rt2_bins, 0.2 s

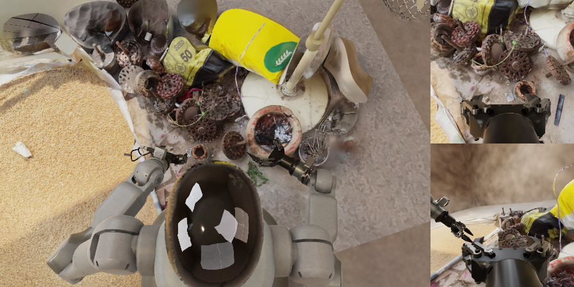R 413 -136 267, 51 85 -12, 84 -53 -16, 97. L 404 187 162, 55 -18 -81, -29 -96 2, 97. Camera -4 -2 1552, 31 2 -95, 5 -100 0

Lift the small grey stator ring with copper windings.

0 127 151 130 140 120 146 0 126 112 118 131 138 128 0
